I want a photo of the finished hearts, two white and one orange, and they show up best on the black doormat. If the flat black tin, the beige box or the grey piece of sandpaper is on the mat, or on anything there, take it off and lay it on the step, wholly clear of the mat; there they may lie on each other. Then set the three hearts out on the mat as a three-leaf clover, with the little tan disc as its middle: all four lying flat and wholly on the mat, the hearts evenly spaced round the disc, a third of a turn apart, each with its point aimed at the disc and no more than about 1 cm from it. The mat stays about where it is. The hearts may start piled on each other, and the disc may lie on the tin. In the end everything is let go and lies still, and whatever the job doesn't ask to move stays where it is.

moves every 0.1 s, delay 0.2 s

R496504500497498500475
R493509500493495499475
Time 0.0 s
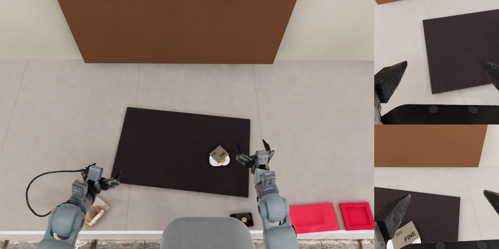C562 R564793390488527595599500513102e585788227 L425795360522558579596502471102e392753212

R488513501489492498482
R484515502487490497495e531495527
R482516503486489496500e535493533
R484519503485489494500
R482518503485489495500
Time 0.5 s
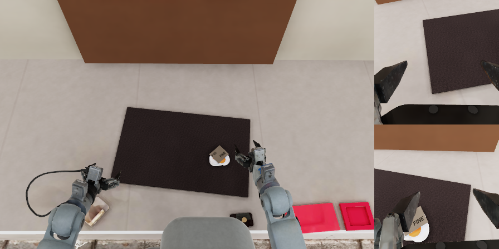C562 R558801390477544587597501525078e595785236 L425795360522558579596502471102e392753212

R485520502486488492500
R485523501486488491500
R485523501486488491500e544436571
R486521503487488490500e529435572
R489521504487488489500
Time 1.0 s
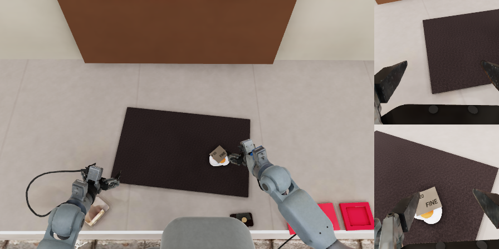C562 R548812390467568565590503543078e625764264 L425795360522558579596502471102e392753212

R489518504488490490500
R494515505491492491500
R495512504493493492500
R498507503496496495500e494471528
R499505503497496496500
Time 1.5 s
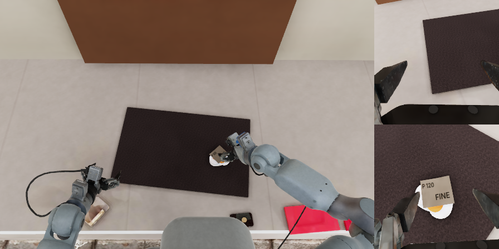C562 R540821390468584543581501558078e631738294 L425795360522558579596502471102e392753212

R498507501496496496500
R496507501496497496500
R497505503497497497500
R497506502497497497500
R498506502497497496500e488481519
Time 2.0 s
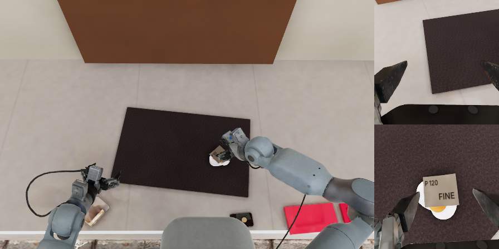C562 R538825390471589535577501564078e626728305 L425795360522558579596502471102e392753212

R498505501497497497500e489481518
R500502503
R502501502
hold
hold
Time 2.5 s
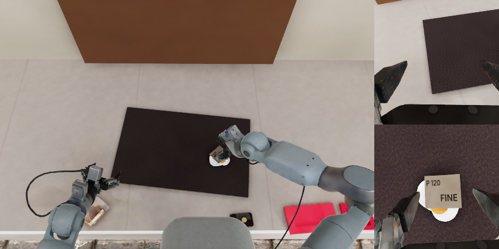C562 R537827391473592530574500567078e622722312 L425795360522558579596502471102e392753212

hold
R499503500
R499506500
R499507499
R500508499500501499500e494487509
R500509499e492483511
R502508500
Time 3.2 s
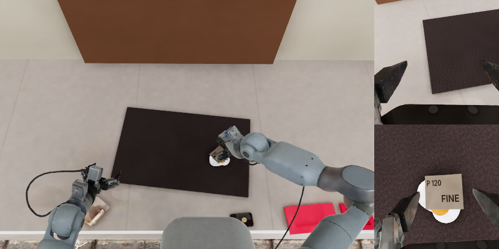C562 R536829390472591530575501566078e622722313 L425795360522558579596502471102e392753212

R503508500
R501507500e494490507
R501508500e492487509
R503506501
R502505501
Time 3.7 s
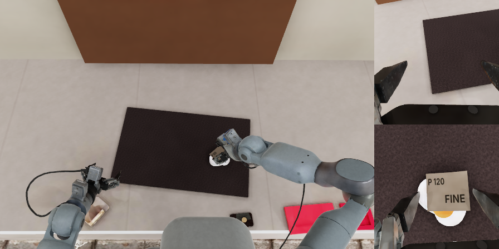C562 R535833390473591530575501566078e619718316 L425795360522558579596502471102e392753212

R501504501
R500502501500501500495e495491505
R501502500500501500495e495490505
R502500501501500500494
R501500500500500500494
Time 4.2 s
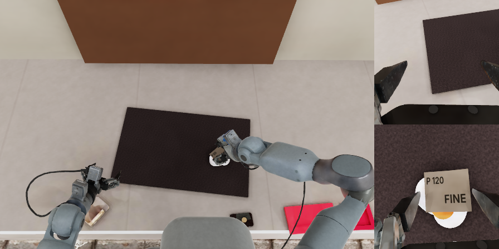C562 R536835390473592530576501565076e617715318 L425795360522558579596502471102e392753212

R501500499500500500494
R501500500500500500494
R500500499500500500494
R501500500500500500494
R500500500500500500494
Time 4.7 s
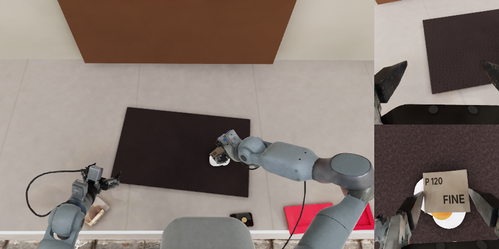C562 R536835390473591531576500565066e616714319 L425795360522558579596502471102e392753212

R501500500500500500494
R501500500500500500495
hold
hold
hold
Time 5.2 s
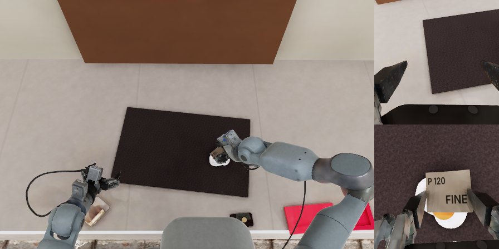C562 R535835390473591530575501566058e616714319 L425795360522558579596502471102e392753212

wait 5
R501499500
R500498500
R500498500500500500495
R498499499500499500495e496493504
R498500498500499500495e496494504
R497500498499499500507
R496500498
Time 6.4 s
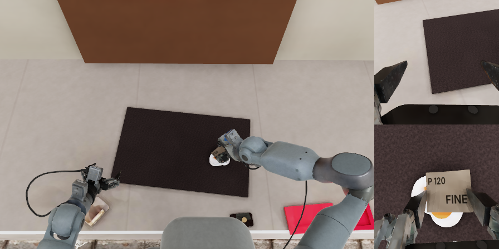C562 R537834390474591531576500565057e616713319 L425795360522558579596502471102e392753212

R497500499
R497500499
R497500499
R498500499
R497500499
R498500499
R498500499
R498499499
R498500499
R497500499
R497500499
R497500499
R497500499
R497500498
R498500499
hold
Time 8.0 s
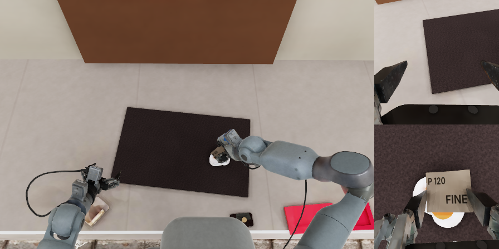C562 R536834390473591530575500566057e615712320 L425795360522558579596502471102e392753212

hold
R499496499
R499492499
R499484500
R499478500e501479500
R498484501e499482501
R499494500
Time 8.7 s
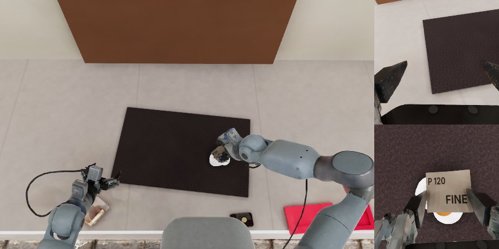C562 R536832390474592530575500566057e616710319 L425795360522558579596502471102e392753212

R500501497
R499500498
hold
hold
hold
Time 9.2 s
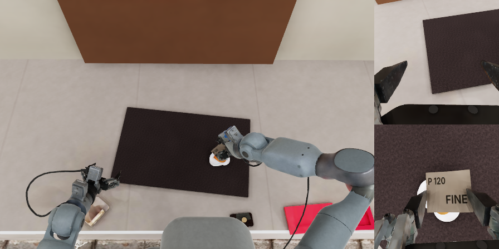C562 R536828390473592530575500566057e616706320 L425795360522558579596502471102e392753212

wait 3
R499493495
R498487491
R494490478
R492496468e505490495
R489500460e504491496
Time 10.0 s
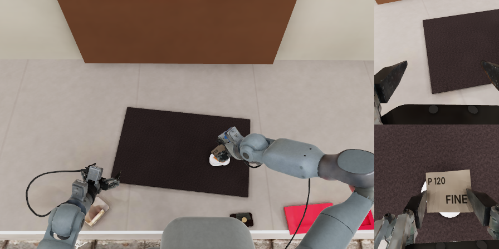C562 R536825387474592530576500566057e617704318 L425795360522558579596502471102e392753212

R494501475
R494501475
R494499471
R491500460
R493501473
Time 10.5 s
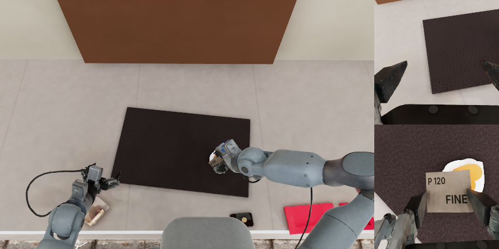C562 R533824375474591531576500566057e619702316 L425795360522558579596502471102e392753212

R494501473
R494500470e502499498
R491501460e502502498
R494501473
R494501474
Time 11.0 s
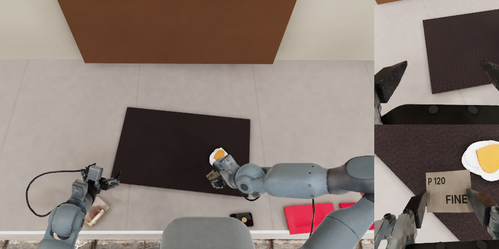C562 R529824359473591531576500565057e622703314 L425795360522558579596502471102e392753212

R494502470
R491503459
R494502473
R494507475
R494512473
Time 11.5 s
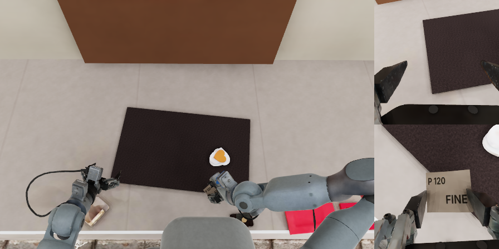C562 R526825344473591530575500566057e622705314 L425795360522558579596502471102e392753212

R492516463e498525502
R495511475e500520499
R496514487
R498517497
R500519497
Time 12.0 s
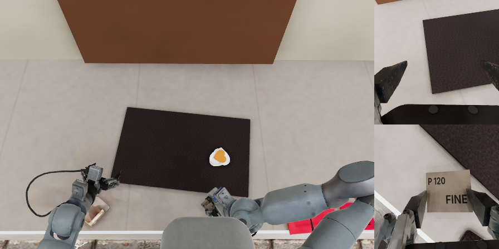C562 R524830332473592530575501566057e622712314 L425795360522558579596502471102e392753212

R501517497
R500514497
R500511498
R500509499
R500509499
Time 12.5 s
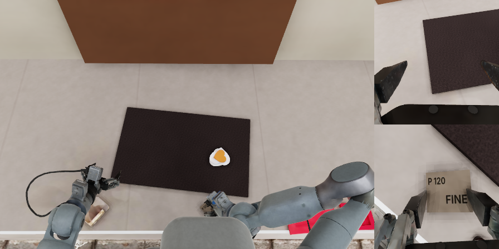C562 R523837331473591530575501566057e620717315 L425795360522558579596502471102e392753212

R500509499
R501508499e500509498
R501507500e500508498
R500504501500501499527
R500501502500500499527
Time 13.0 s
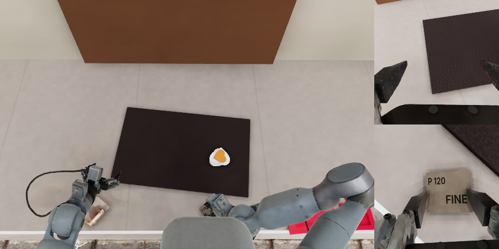C562 R523840330473591530575501566057e619720316 L425795360522558579596502471102e392753212

R499500501500500500519
R500501501500500500506
hold
hold
hold
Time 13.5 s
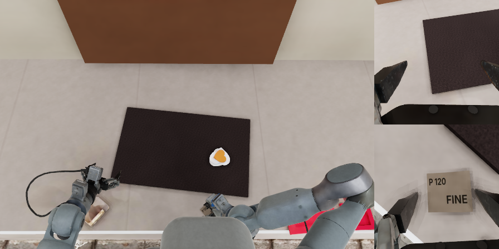C562 R524841330474592530575500566083e619721316 L425795360522558579596502471102e392753212

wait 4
R500489500
R500479500
R513470496501500501460
R526467492501499501460
R535480487500499500465
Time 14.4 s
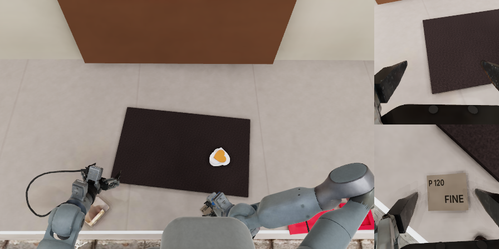C562 R525836330474592530576500566078e621718313 L425795360522558579596502471102e392753212

R534491487500499500484e533488456
R533498487499500499494e529494457
R532500487
R531501488
R531503488499500500500
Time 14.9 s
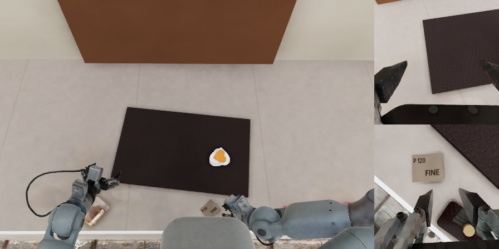C562 R541829326473591531574500567039e637710295 L425795360522558579596502471102e392753212

R519501493
R515502495
R515502495
R517504494
R514503496
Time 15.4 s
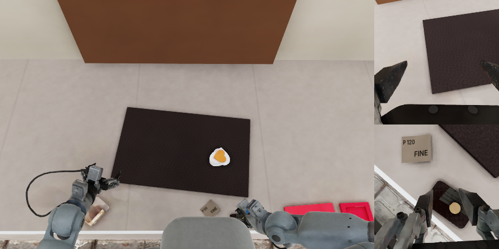C562 R551830322472591530574500567039e644707279 L425795360522558579596502471102e392753212

R511502497
R509502497
R508502497
R509502497500499500500
R509502498
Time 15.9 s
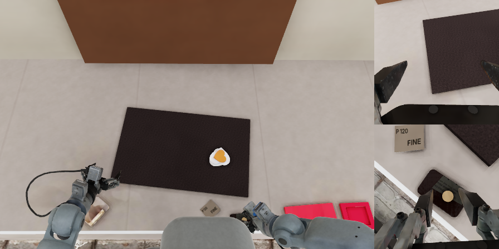C562 R557831320473591530574500567039e646707271 L425795360522558579596502471102e392753212

R508502499
R504501499
hold
hold
hold
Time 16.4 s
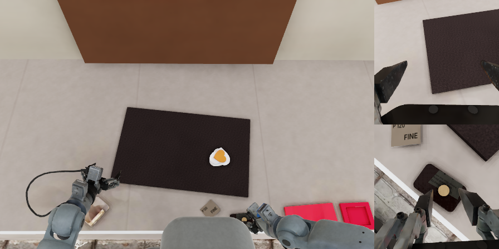C562 R559832320472591530573500568039e647707267 L425795360522558579596502471102e392753212

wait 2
R499503500
R499506500
R499508500
R499508499
R499508499
R499505500
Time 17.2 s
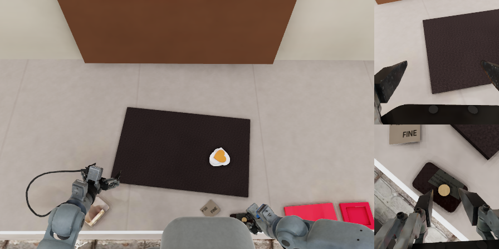C562 R559834320472591530573500568039e646707269 L425795360522558579596502471102e392753212

R500505500
R499506501
R500508501
R500505501
R500504501
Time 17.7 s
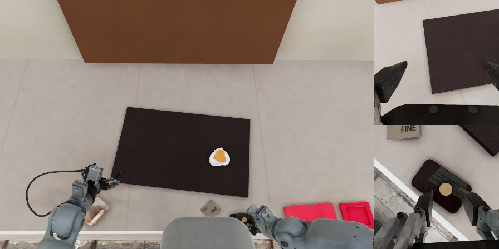C562 R559837319472591530573500568039e645708273 L425795360522558579596502471102e392753212

R499503501
R499502501500500500469
R499500501500501500469
R499500502500501500478
R499500501500500500490
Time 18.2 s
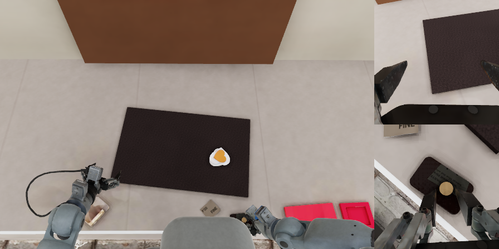C562 R559839319473592529574500568024e645708275 L425795360522558579596502471102e392753212

R499499501500499500490
R499499501500500500490
hold
hold
hold
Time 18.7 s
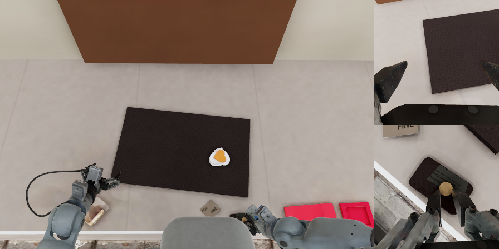C562 R559839319473592529574500567018e645708275 L425795360522558579596502471102e392753212

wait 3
R499489500
R499478500
R493465513
R488458524
R484468536
R484483537
R487492537
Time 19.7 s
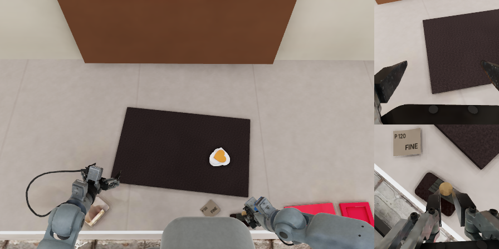C562 R557826324473592528574501567018e646705271 L425795360522558579596502471102e392753212

R488495538
R487498539
R487500538
R494500524
R494500524
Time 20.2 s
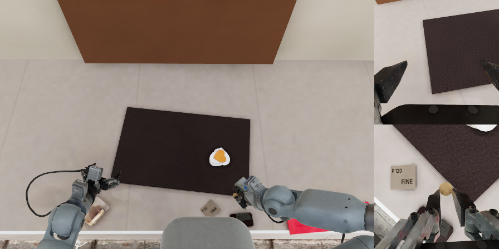C562 R548822342473592529574501567018e640702288 L425795360522558579596502471102e392753212

R490501529e483493528
R486499537e479492533
R494499524
R494500524
R489500530
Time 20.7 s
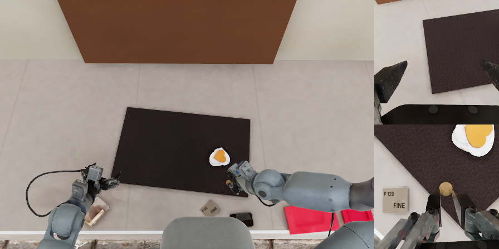C562 R543823355473592529574500568018e632700301 L425795360522558579596502471102e392753212

R487499538
R494500524e485493517
R494501523e484492517
R491501528
R488499538
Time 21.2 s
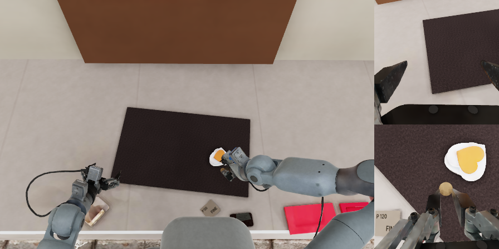C562 R538822366472591530574500567018e625699310 L425795360522558579596502471102e392753212

R494499524
R494500523
R490501528e478496517
R486499537e473495521
R495499525
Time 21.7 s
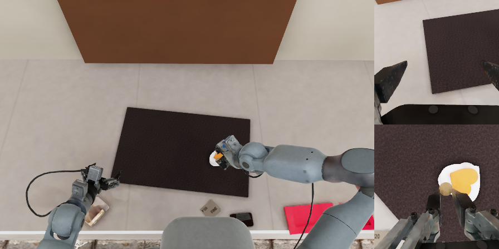C562 R532823379473592529574501568018e617698318 L425795360522558579596502471102e392753212

R496500525
R490501530
R487500537
R489505537e470502517
R490511535e468505517
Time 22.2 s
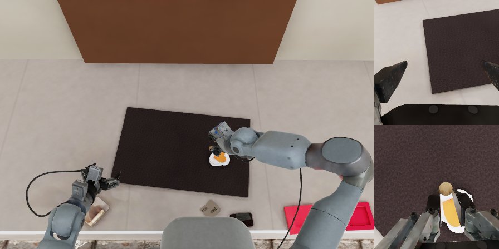C562 R526823393473592529574501568018e606698326 L425795360522558579596502471102e392753212

R492513533
R497509522
R501513512
R501518506
R500519504e488508505
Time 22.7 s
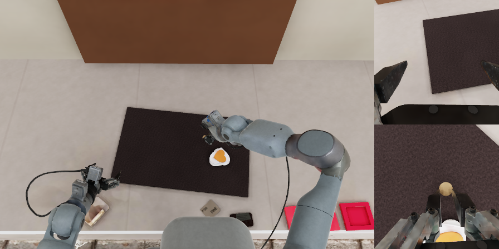C562 R521827407473592530574500567018e593702332 L425795360522558579596502471102e392753212

R501515504e489505504
R502512504
R502510504
R501509503
R501508503
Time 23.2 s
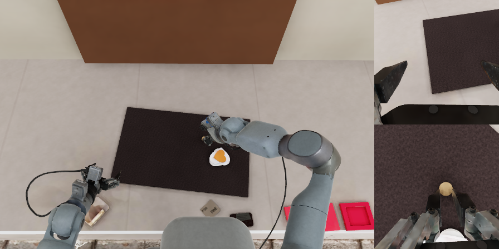C562 R520834408473592529574500567018e589705334 L425795360522558579596502471102e392753212

R501507503
R501506502
R502505502
R502503501500500500514
R502502501500500500511
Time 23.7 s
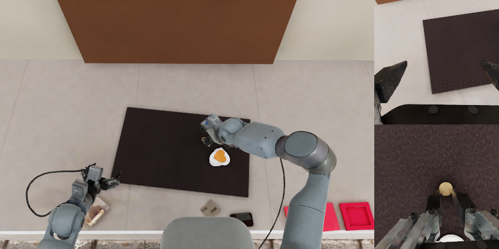C562 R520838409473592529574500567018e588708335 L425795360522558579596502471102e392753212

R501501501501499500508
hold
hold
hold
hold
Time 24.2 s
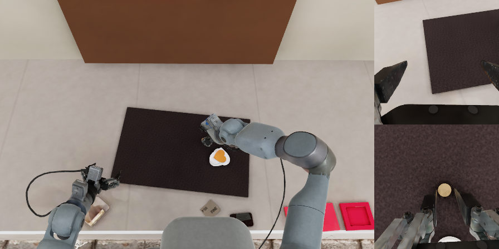C562 R520838409472591530574500568028e588708334 L425795360522558579596502471102e392753212

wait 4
R501489500
R501479500
R508469493500498500540
R515464484500496500540
R522478477500495500535
R522493474500494500517
R521502474499494500507
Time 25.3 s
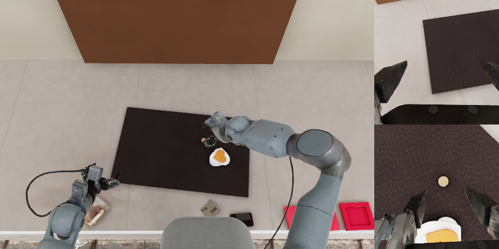C562 R523828406471591529571500570057e594700332 L425795360522558579596502471102e392753212

R512501484499497500500
R510500490500498500500
R509501489500497500500
R512502489500497500500
R509502491
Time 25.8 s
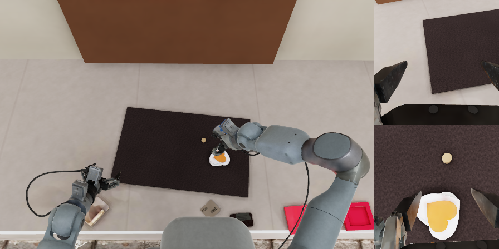C562 R531827396469591526565500576073e603696327 L425795360522558579596502471102e392753212

R507501493500499500500
R506501494
R505500495500499500500
R506501495500498500500
R506500496
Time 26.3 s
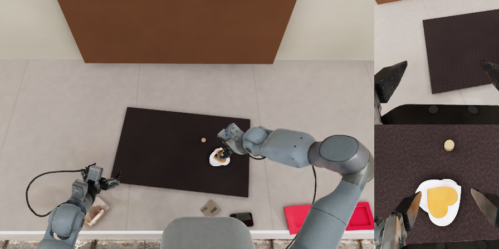C562 R535828392468591525563500578073e606695325 L425795360522558579596502471102e392753212

R505500497
R502500499
hold
hold
hold
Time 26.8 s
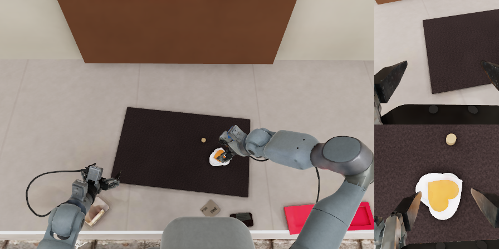C562 R537828390468591524561501579073e607695324 L425795360522558579596502471102e392753212

R500502500500499500500
R500505500
R500507500500499499500
R499508499
R498508499501498500500
R500507500
R501507500
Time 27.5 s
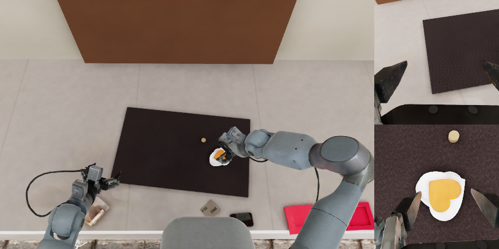C562 R536831389468591524560500580073e607696325 L425795360522558579596502471102e392753212

R500507501
R499507501
R500505501
R500504501
R500502502500500500467
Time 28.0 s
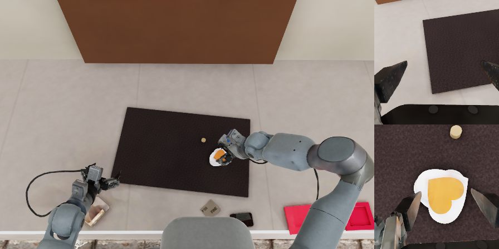C562 R537834389467591524559500581073e606698326 L425795360522558579596502471102e392753212

R500501501500500500467
R500500501500500500476
R500500501500500500487
R500500501500500500487
R500500501500500500487
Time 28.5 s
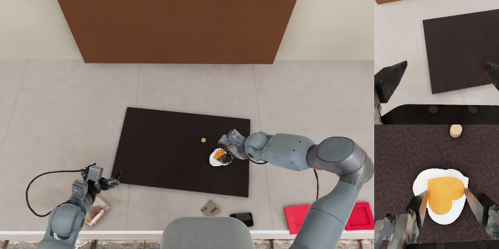C562 R537835389467591524559500581054e606698326 L425795360522558579596502471102e392753212

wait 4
R499488502
R499477504
R495479518
R491489530
R491495536
R495497527e490509507
R497501522e492511505
